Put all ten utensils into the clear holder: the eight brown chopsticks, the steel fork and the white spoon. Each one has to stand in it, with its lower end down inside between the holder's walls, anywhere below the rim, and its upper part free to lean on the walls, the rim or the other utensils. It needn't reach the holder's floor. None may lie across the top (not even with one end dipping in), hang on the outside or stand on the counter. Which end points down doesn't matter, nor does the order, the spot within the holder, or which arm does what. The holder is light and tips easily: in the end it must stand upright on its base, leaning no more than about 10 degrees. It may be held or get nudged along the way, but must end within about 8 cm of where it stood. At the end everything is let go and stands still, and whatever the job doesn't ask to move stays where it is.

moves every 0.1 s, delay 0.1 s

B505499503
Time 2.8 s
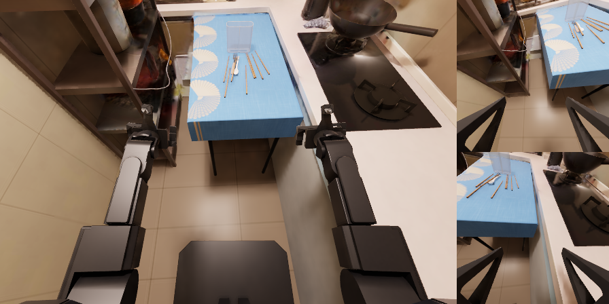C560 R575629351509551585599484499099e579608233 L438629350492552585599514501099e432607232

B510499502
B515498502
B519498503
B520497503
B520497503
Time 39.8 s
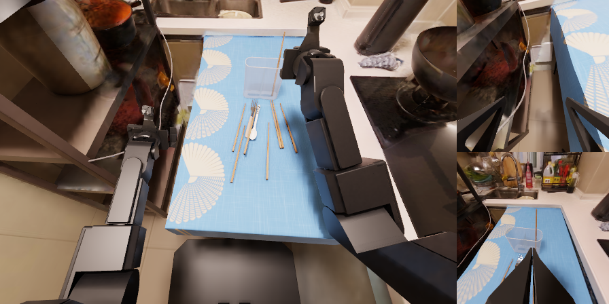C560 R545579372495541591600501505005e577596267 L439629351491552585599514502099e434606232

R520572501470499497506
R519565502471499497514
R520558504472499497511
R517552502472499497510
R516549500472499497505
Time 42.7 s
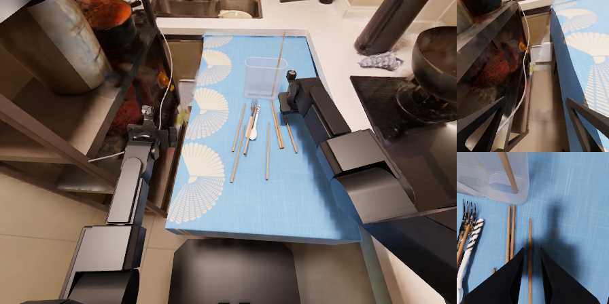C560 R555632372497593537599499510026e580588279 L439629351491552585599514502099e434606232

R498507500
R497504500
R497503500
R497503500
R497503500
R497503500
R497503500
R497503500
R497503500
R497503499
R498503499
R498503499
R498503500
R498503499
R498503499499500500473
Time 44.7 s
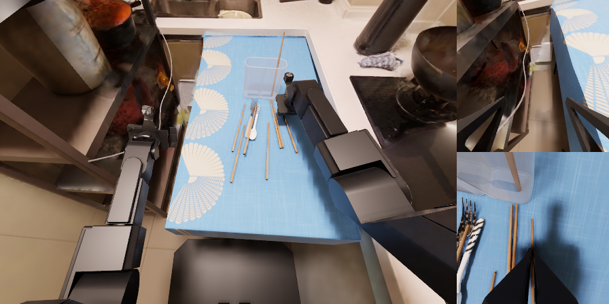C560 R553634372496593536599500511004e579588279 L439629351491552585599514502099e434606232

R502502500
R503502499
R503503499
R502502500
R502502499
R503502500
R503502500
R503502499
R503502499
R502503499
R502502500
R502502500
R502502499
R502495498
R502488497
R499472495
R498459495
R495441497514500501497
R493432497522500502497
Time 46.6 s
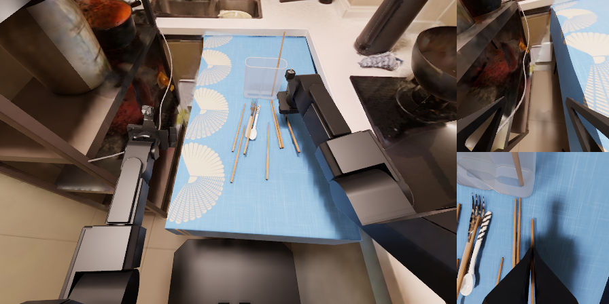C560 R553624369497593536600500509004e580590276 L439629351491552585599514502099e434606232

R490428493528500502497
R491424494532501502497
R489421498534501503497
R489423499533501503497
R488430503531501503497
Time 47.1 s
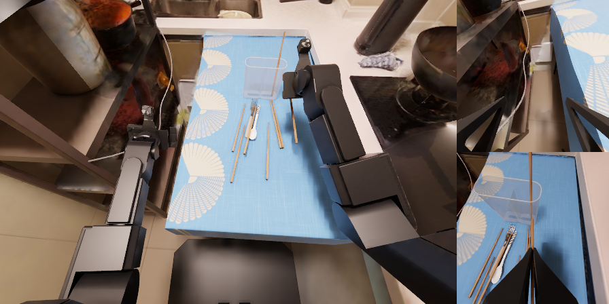C560 R549597367496570571600499507004e580595268 L439629351491552585599514502099e434606232

R487435505530501504497
R487448506525501504497
R490458507521501503497
R495475504513500502497
R497487499505500501497
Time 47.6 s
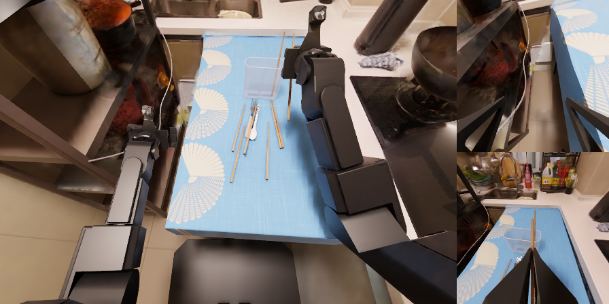C560 R545575372496536593600500504004e577596267 L439629351491552585599514502099e434606232

R500491498
R499491498
R499491498
R499491498
R499491498
R499494498
R500498499
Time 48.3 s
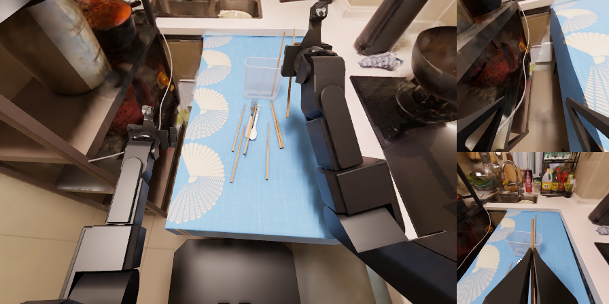C560 R544572372496533594600501504004e576596267 L439629351491552585599514502099e434606232

hold
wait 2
R501487506504500500497
R501473512508500500497
R502456522513501501497
R502449528515501501497
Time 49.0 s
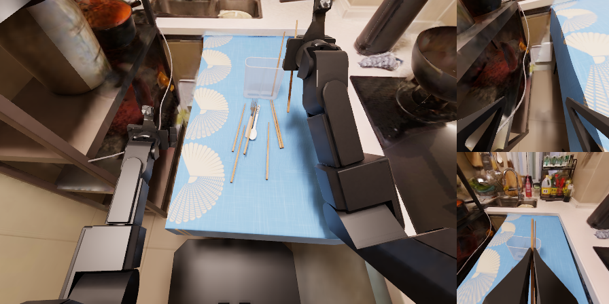C560 R544565374496526597600501504004e576595270 L439629351491552585599514502099e434606232

R503450538517501501497
R504454545518502501497
R505468553519502502497
R503480558520501502497
R505516547513502501497
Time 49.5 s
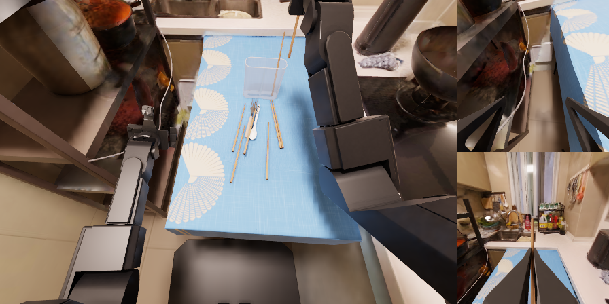C560 R546535395498481598600503502004e572585284 L439629351491552585599514502099e434606232

R504541535507502501497
R500556517
R499561508495500501497
R499556500496499501497
R499553498
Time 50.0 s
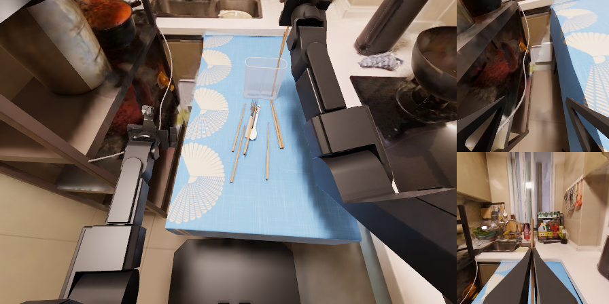C560 R546550402500473596600504501004e569584286 L439629351491552585599514502099e434606232

R499554497
R497557497
R498559497497500500497
R498559497497500500497
R499554497497500500497
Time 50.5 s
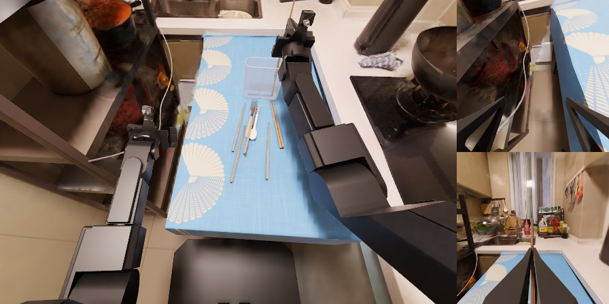C560 R545568401500472596600503501004e568589281 L439629351491552585599514502099e434606232

R499549497496500501497
R499540497497500501497
R499533497
R500523498497500500517
R501516499497500500517
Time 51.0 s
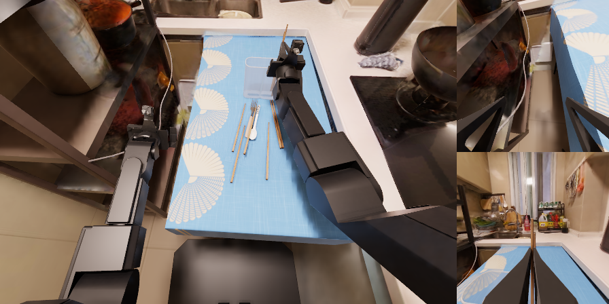C560 R544583399500473596600503501005e567590279 L439629351491552585599514502099e434606232

R501510499499500501515
R501510500
R501510500
R501509500
R500506500
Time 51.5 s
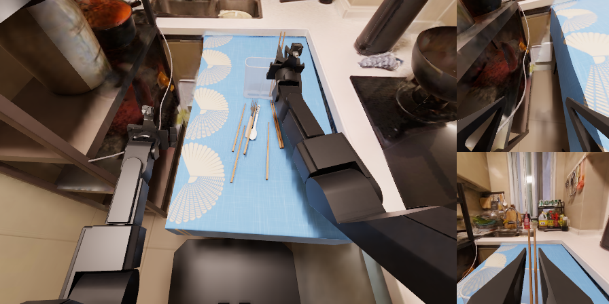C560 R544585399500474597600504501020e567590279 L439629351491552585599514502099e434606232

R500505499
R500504500
R500502500
R500502500
hold
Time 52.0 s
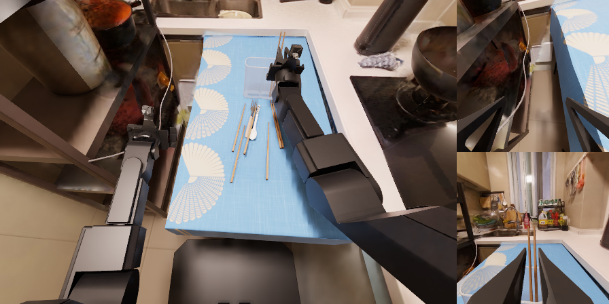C560 R544586399500475597600504501020e567591278 L439629351491552585599514502099e434606232

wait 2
R498499485
R497497471
R495496457496499499500
R496493454493499499500
R498490464487499498507
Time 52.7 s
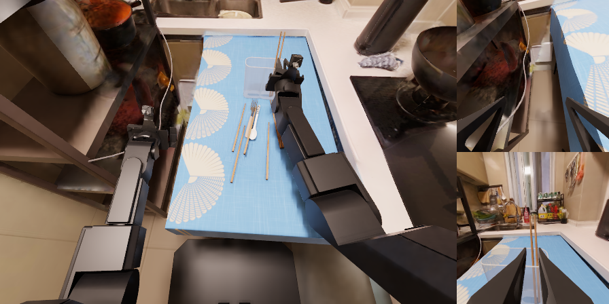C560 R543591386501486599600506500020e568597268 L439629351491552585599514502099e434606232

R500497475478498497507
R501502483475498497510
R502505485475498497507
R502514488474498497509
R504519491473498497506
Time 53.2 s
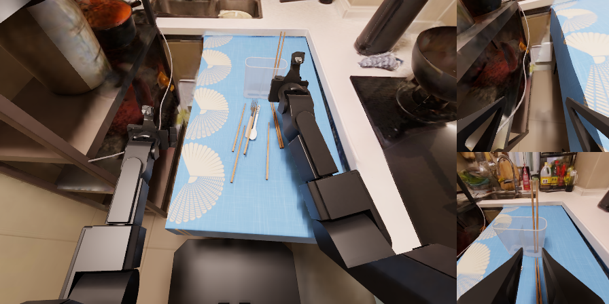C560 R542602375497538592600504502033e571600262 L439629351491552585599514502099e434606232

R506520496473499497500
R505520500474499497500
R505527501471498496500
R505534499469498496500
R507529502472499496500
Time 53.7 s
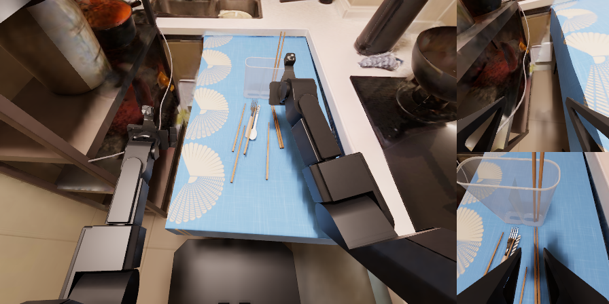C560 R543615372497580560600502503036e572595271 L439629351491552585599514502099e434606232

R506525502474499497500
R505527503485500498500
R505530503496500498500
R500523498
R499514495
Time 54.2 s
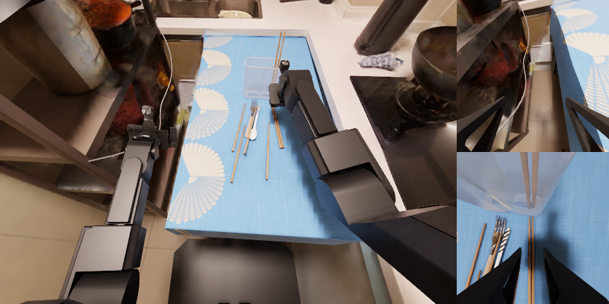C560 R546627373499591542600500504036e572590279 L439629351491552585599514502099e434606232

R498503499
hold
R498499501
hold
hold
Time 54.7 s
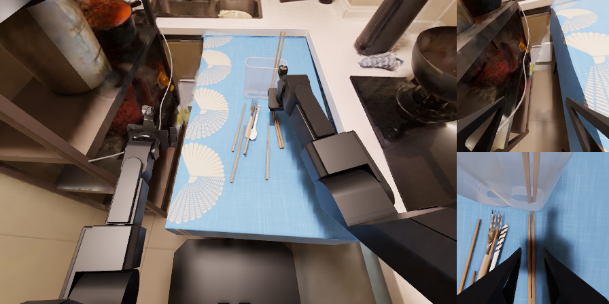C560 R545627372499591541600499504036e572590279 L439629351491552585599514502099e434606232

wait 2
R500504501
R499508501
R499514500
R500518499
R501517499
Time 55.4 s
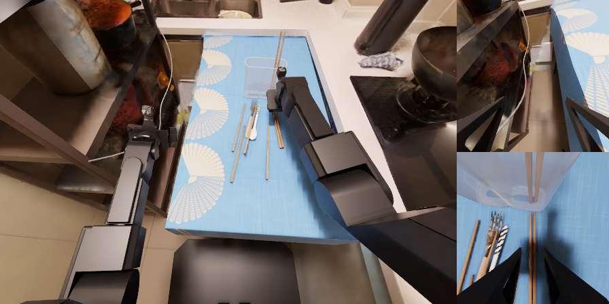C560 R545630373499591542600499504036e571590279 L439629351491552585599514502099e434606232

R501515499
R501511499
R500510499
R500506500
R500505499
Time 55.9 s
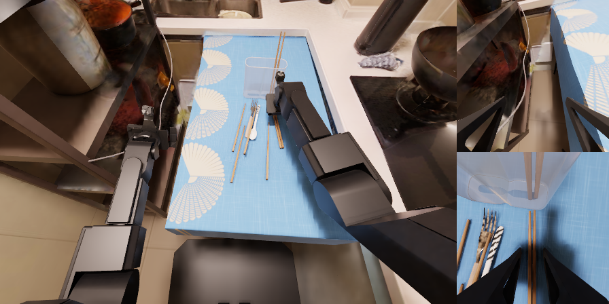C560 R545634373499591542600499504036e571590279 L439629351491552585599514502099e434606232

R500504499
R500504499
R500503500
R501503500
R500503499
R501504499
R501503500
R501503500
R501503499
R501503499
R501503499
R501503499499500500495
R501503499499500500495
R501503499499500500492
R503503499499501499492
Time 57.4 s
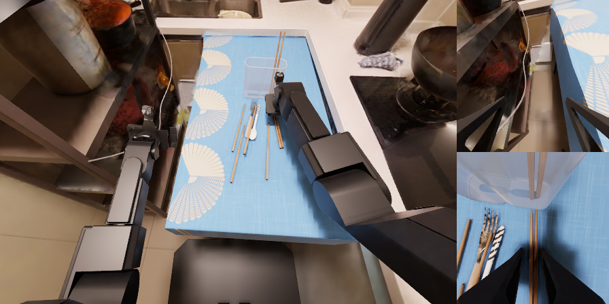C560 R544634373498591542600500505031e571590279 L439629351491552585599514502099e434606232

R504503499500501499492
R504503499500500499492
R504503499500500500492
R503503498499500500492
R501503498500500500493
